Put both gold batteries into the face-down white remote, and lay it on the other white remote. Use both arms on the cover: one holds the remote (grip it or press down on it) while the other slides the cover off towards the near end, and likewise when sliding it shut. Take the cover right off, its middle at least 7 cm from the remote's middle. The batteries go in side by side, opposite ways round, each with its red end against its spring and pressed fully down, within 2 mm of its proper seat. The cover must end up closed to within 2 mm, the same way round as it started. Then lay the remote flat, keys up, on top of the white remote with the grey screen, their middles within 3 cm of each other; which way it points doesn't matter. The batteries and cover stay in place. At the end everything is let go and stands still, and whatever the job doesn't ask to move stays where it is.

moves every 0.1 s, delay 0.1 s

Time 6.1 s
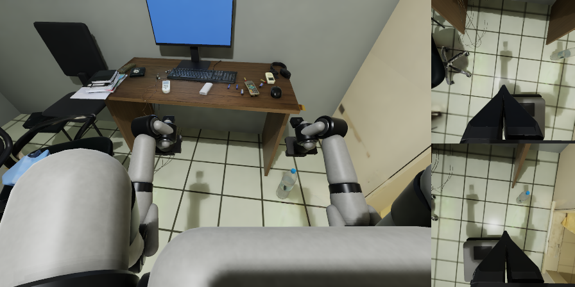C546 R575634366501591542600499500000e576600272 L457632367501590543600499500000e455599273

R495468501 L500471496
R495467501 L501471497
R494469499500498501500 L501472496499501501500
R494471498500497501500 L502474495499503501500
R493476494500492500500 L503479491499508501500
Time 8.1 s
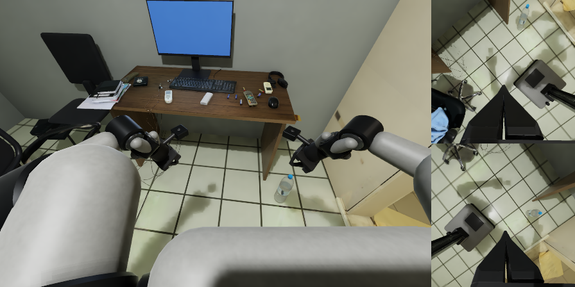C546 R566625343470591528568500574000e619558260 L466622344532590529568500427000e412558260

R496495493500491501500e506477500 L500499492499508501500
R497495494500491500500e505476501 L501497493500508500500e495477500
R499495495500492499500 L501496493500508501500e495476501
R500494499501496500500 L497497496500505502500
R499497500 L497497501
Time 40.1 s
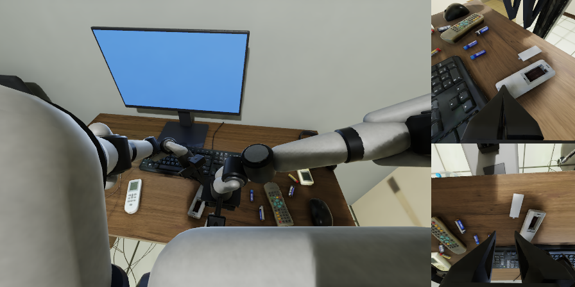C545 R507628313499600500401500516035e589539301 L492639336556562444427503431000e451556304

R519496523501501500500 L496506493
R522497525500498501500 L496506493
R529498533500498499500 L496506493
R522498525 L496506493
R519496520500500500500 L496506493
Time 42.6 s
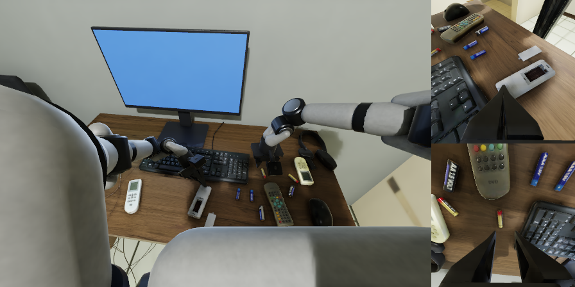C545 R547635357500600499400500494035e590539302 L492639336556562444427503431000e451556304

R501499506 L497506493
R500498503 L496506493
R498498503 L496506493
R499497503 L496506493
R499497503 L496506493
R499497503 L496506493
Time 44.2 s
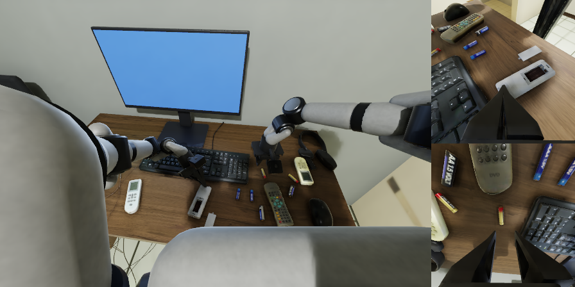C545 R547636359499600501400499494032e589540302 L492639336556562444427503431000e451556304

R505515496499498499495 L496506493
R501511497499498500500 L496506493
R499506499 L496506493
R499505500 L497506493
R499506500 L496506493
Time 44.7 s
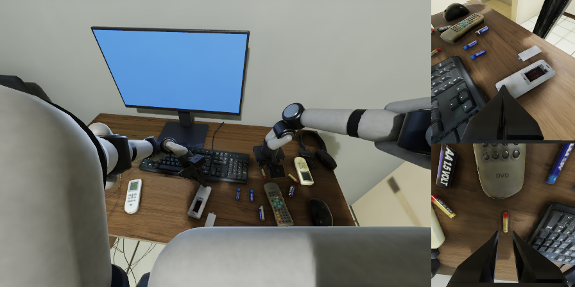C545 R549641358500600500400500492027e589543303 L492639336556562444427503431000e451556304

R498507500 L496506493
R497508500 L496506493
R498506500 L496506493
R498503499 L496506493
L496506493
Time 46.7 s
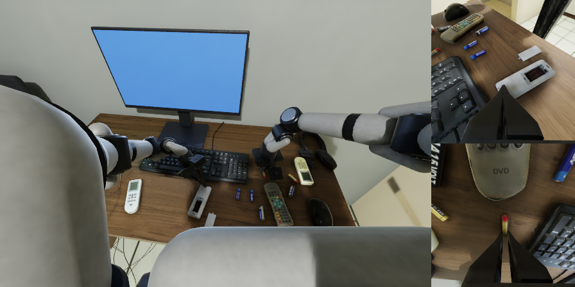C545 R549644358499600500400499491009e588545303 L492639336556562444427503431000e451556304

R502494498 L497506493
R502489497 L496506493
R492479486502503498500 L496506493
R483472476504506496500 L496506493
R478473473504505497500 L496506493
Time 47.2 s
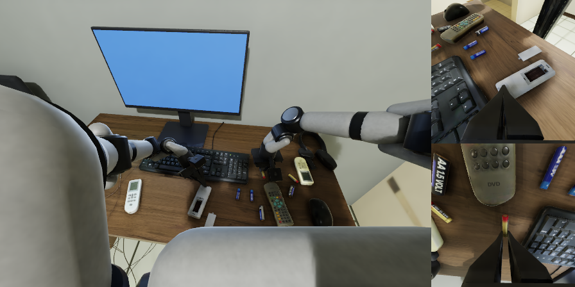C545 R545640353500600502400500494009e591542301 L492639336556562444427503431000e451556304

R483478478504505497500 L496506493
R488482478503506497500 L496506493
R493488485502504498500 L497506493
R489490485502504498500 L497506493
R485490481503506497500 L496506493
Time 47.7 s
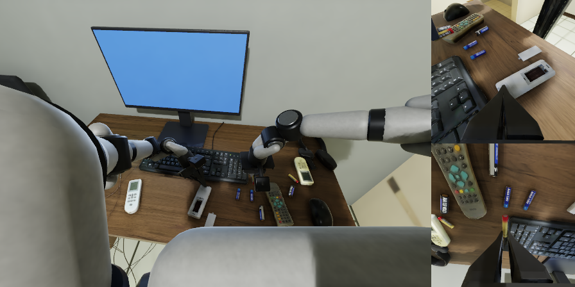C545 R535630343504600509400504503009e597535297 L492639336556562444427503431000e451556304

R478489472502505497500 L496506493
R486492483501503498500 L496506493
R485496486502503498500 L496506493
R480498482503504497500 L496506493
R470497472502502498500 L496506493
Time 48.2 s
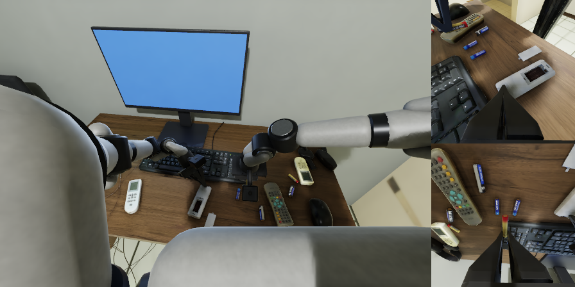C545 R526628333509599512401508512009e596535297 L492639336556562444427503431000e451556304

R476497481 L496506493
R479499483502503498500 L497506493
R477500480503505497500 L497506493
R467499473502503498500 L496506493
R476498482 L496506493
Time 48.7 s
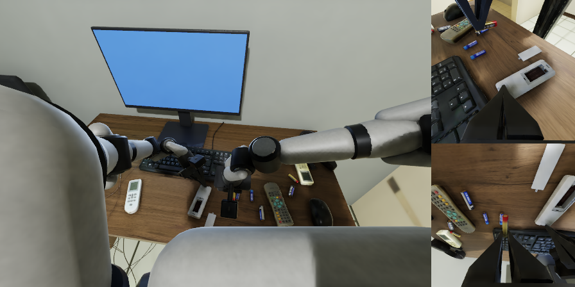C545 R513627323513598516402510519009e589540301 L492639336556562444427503431000e451556304

R478499485502502498500 L496506493
R476500483503505496500 L496506493
R466501477502504497500e460506515 L496506493
R477499486e470495511 L496506493
R479501498503503497500 L497506493
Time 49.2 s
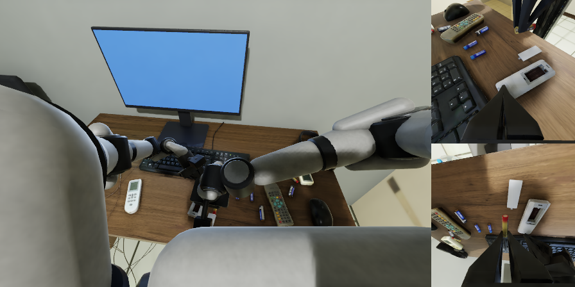C545 R499627314516597518403512523009e576545306 L492639336556562444427503431000e451556304

R476504505504506496500 L496506493
R473504500502504496500 L496506493
R480507500501502498500e467494506 L496506493
R490510508502503498500e473489504 L496506493
R494508512503502498500 L496506493
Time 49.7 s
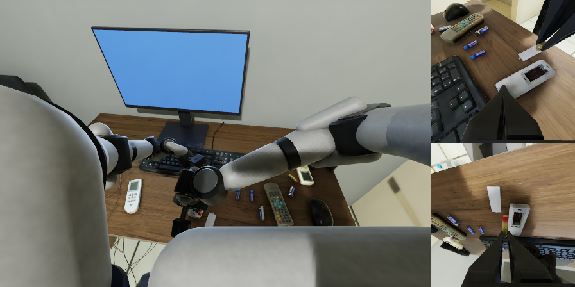C545 R491630317522595521406515532009e563546309 L492639336556562444427503431000e451556304

R493505509502502499500 L496506494
R494504506 L496506493
R496504505500502499500e486492501 L495506493
R496505504e485490501 L496506493
R496503506502501499500 L496506493
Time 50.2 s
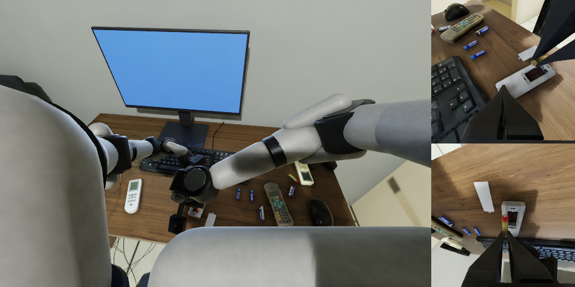C545 R488634321524595522408516535009e556545310 L492639336556562444427503431000e451556304

R496503505 L496506493
R499503503 L496506493
R500502502 L496506493
Re494495500 L496506493
Re494495500 L496506493
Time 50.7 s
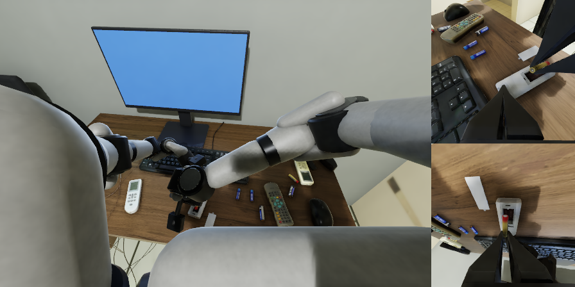C545 R487635322524594523408515536009e554544310 L492639336556562444427503431000e451556304

L496506493
R500498502 L496506493
R500498502 L496506493
L496506493
L497506493
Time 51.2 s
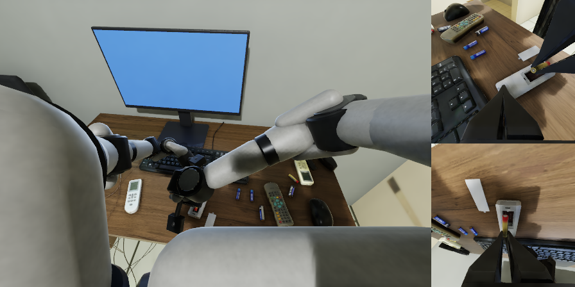C545 R487635322525594523408515536009e553543310 L492639336556562444427503431000e451556304

L496506493
L496506493
L496506493
L496505494
L496506493
R504504503500501499500 L496506493
R507508506 L496505493
R505509504 L496506493
R501509500 L497505494
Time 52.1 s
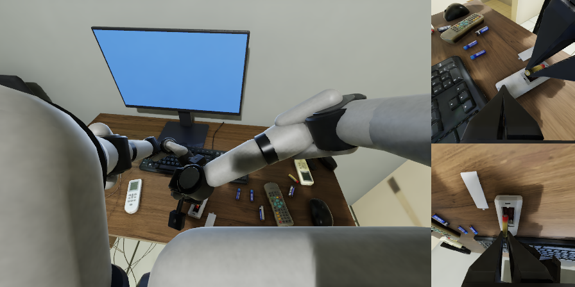C545 R488636325526594524409516538009e552543310 L492639336556562444427503431000e451556304

R500509496 L497505494
R498507494 L497506493
R497504491e494497500 L496506493
R498502491e494495500 L496506494
R498500493 L496506493
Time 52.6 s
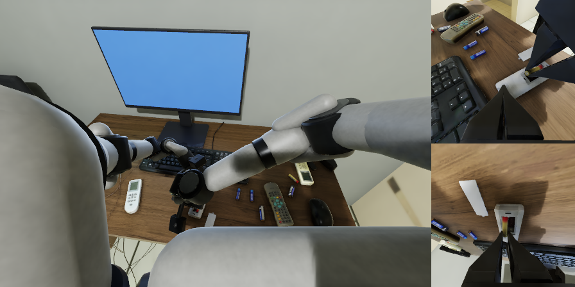C545 R488639322526594523409516537009e552545309 L492639336556562444427503431000e451556304

R499501495497499501500 L495506493
R500503497495500502500 L496506493
R501504498492500503500 L496506493
R501505498490500503500 L496506493
R501506498490500503500 L497506494
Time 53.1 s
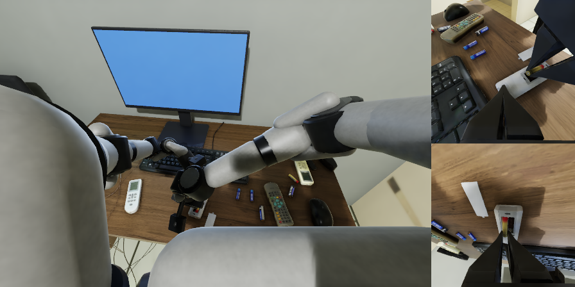C545 R488639322524596517408517536009e552544310 L492639336556562444427503431000e451556304

R501506497490500504500 L497505494
R501504497494500503500 L495506493
R501503497 L495506493
R501502497 L496506493
R501502497 L497506493
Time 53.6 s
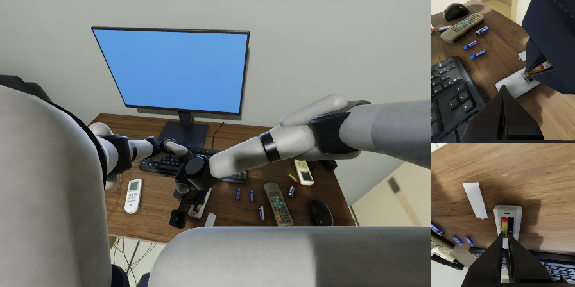C545 R488641323521597508408517535009e555545310 L492639336556562444427503431000e451556304

R501502497 L497506493
R500502497 L496506494
R501501498 L496506494
L495506493
L495506493
L496506493
L497506493
L497506493
L496506493
R500499503500500499508 L496506493
R501498505500500499508 L496506494
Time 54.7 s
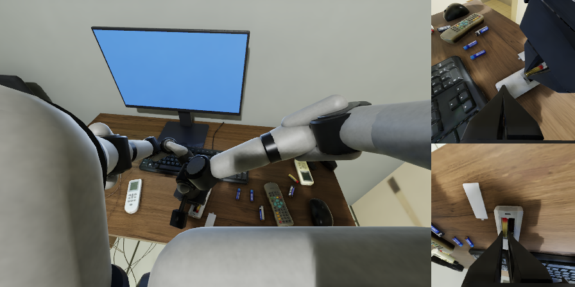C545 R488641322520598508408516535010e556546310 L492639336556562444427503431000e451556304

R500495502500499500506 L497505494
R499493501 L496506493
R500491500500500503500 L495506493
R498488498499499506500 L496506493
R498490498499498511500 L497506493
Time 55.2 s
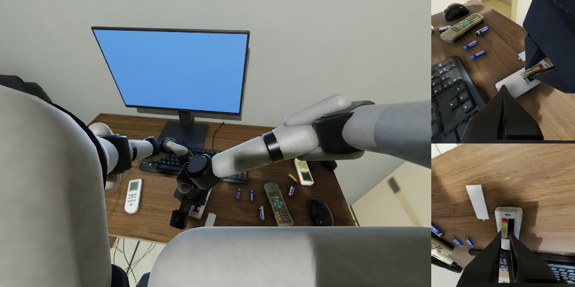C545 R487639321516599506406513533015e559545309 L492639336556562444427503431000e451556304

R500494498499498514500 L497506494
R503497498499499511500 L497505494
R503498502500501504500 L495506493
R498496503 L495506493
R497496502 L497506494
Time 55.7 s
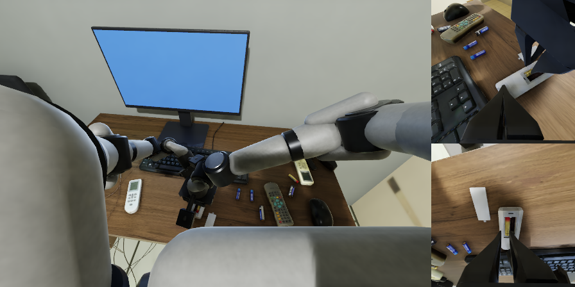C545 R488639320502600505405500531015e566544309 L492639336556562444427503431000e451556304

R497496502 L497505494
R497496501 L496506493
R498497501 L495506493
R498497500 L496506493
R498498500 L497506493
R498498500 L497506493
L496506493
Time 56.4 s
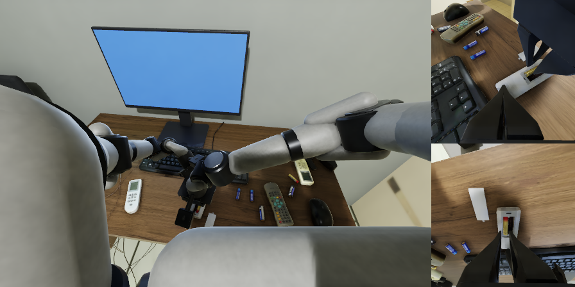C545 R487638320501600505405500531015e566544309 L492639336556562444427503431000e451556304

L496506493
L497506493
L497506493
R501502499500499500485 L496506493
R502504499500499499485 L496506493
R502505499 L496506493
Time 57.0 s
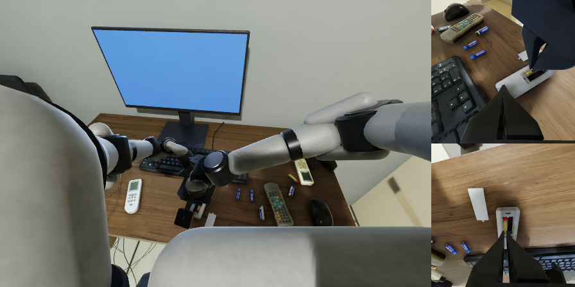C545 R487638320501600505405500531000e566545309 L492639336556562444427503431000e451556304

R501505499 L496506493
R502507500 L497506493
R503509500 L497505494
R503510500 L497506493
R504510499 L496506493
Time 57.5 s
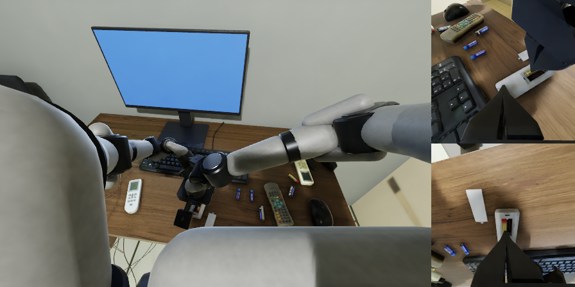C545 R487640320502600505405500532000e565545309 L492639336556562444427503431000e451556304

R505508499 L496506493
R507508500 L497505494
R507507500 L497506493
R506506500 L497506493
R506505500 L496505494
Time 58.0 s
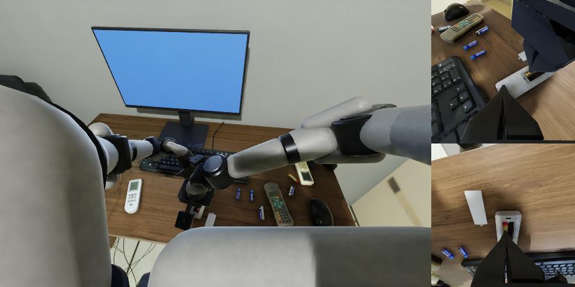C545 R487641320501600505405500531000e566546309 L492639336556562444427503431000e451556304

R505505500 L496506493
R505505500 L497506493
R506505500 L496506493
R505504500 L496506493
R505504500 L497506493
R505504500 L497505494
R505504500 L497505494
R505504500 L496506493
R505504500 L496506493
R505504500 L497506493
R505504500 L497506493
R505504500 L497506493
R505504500 L496506493
R504490499 L496506493
R502477498500500500500 L496506494
R516468490 L496506494
R528466484 L496506493
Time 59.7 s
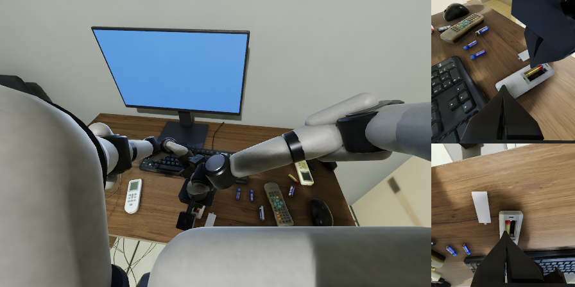C545 R489635317500600505404499529000e569542308 L492639336556562444427503431000e451556304

R536473491500506499500 L495506493
R538483499501511498500 L496506493
R533490510501516499500 L497506493
R528495514500519500500 L497506493
R527497518501520500500 L496505493
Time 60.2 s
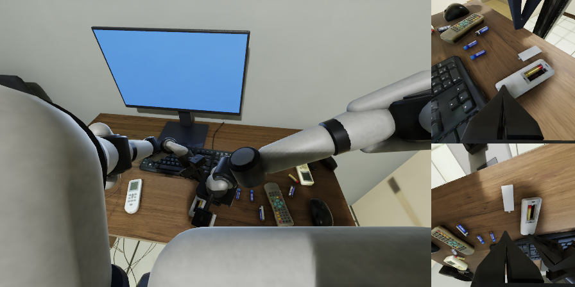C545 R506628317504600506412500547000e582534304 L492639336556562444427503431000e451556304

R525496518501520500500 L496506493
R524497516501520500500 L497505493
R525498516501520500500 L497505493
R525498516500520500500 L497505493
R525498516500520500500 L497505494
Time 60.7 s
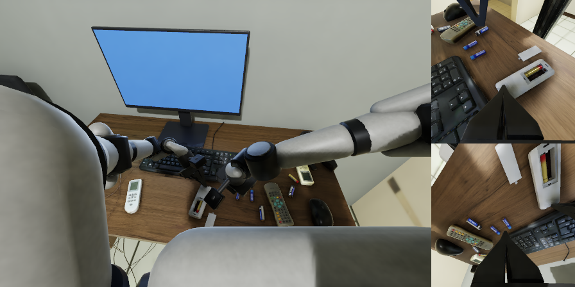C545 R520627326507600506434500575000e589534301 L492639336555562444427503431000e451555304

R526498517501520500500 L497506494
R527499516501521499500 L497506493
R527499515501521499500 L496506493
R525498513501520500500 L496506494
R525498511500520500500 L497506493
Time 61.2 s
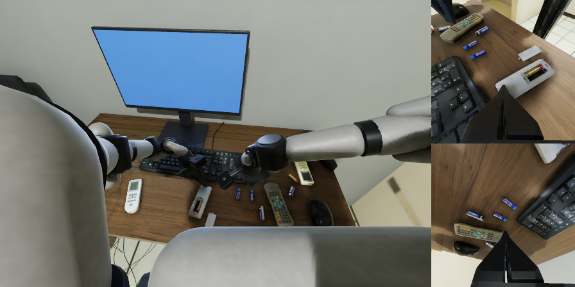C545 R533627333510599505464499593000e594536298 L492639336555562444427503431000e451556304

R524499510500520499500 L496506493
R523499509500520499500 L496506493
R523500508500520499500 L496506493
R525500508500521499500 L497506493
R524500507499521499500 L497505494
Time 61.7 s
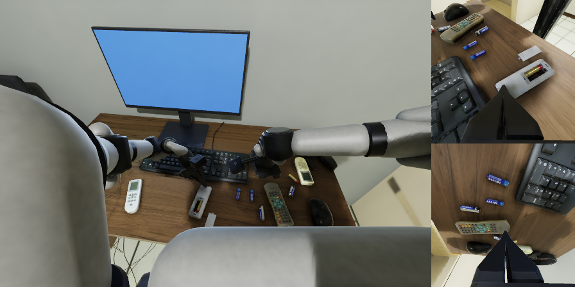C545 R544627337513599501498500600000e598540296 L492639336555562444427503431000e451556304

R524500507499520499500 L496505493
R524500507500520499500 L496506493
R524500506500521499500 L497505494
R524500505499521498500 L497505494
R524502505499520498500 L497506493
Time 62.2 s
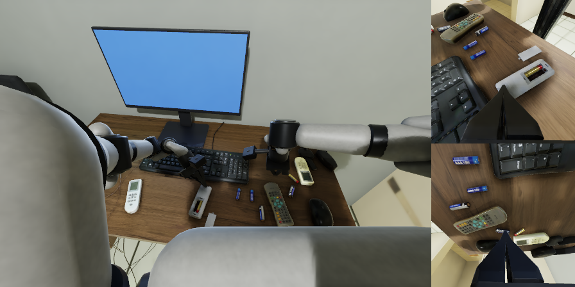C545 R556627340515599495534500594000e600545294 L492639336555562444427503431000e451555304

R522502506499520499500 L496506493
R521503506499520500500 L496505494
R520503507500520499500 L497506493
R520504509500519499500 L497506493
R518506508500519499500 L497506494
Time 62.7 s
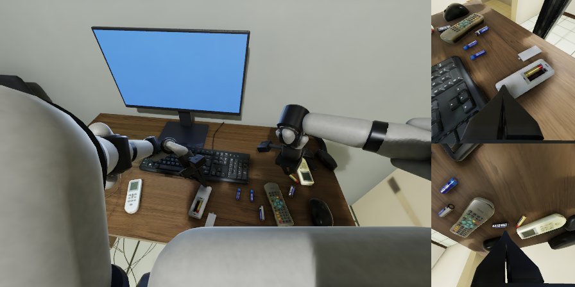C545 R568630343514598488565501576000e601548294 L492639336555562444427503431000e451556304

R514507508500518500500 L496506494
R511509503498515500500 L495506493
R508507502498512500500 L495506493
R502502503500506501500 L496506493
R501501503500505501500 L497505494
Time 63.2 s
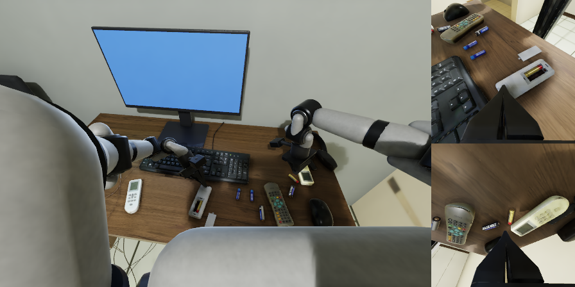C545 R575633345513598485581499559000e600550295 L492639336555562444427503431000e451556304

R502502502500506501500 L497505493
R505502503500507500500e497492504 L496506493
R503502502499507501500e496487506 L497505494
R505499506501506500500 L497505494
R502497509502506500500 L497506493
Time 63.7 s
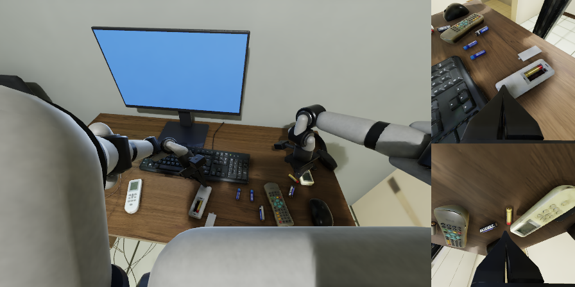C545 R578635345511598482587500550000e599550295 L492639336555562444427503431000e451555304

R499499505501504501500 L496506493
R497498504e496488505 L496505494
R496499502e496488505 L497505494
R497496503 L497506493
R495494506 L497505494
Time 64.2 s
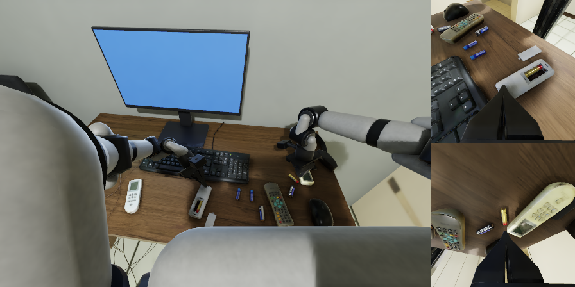C545 R579636345511598482588499547000e598548296 L492639336555562444427503431000e451555304

R495496504 L496506494
R497498501 L496506493
R498499500 L495506493
R498499501 L496506494
L497505494
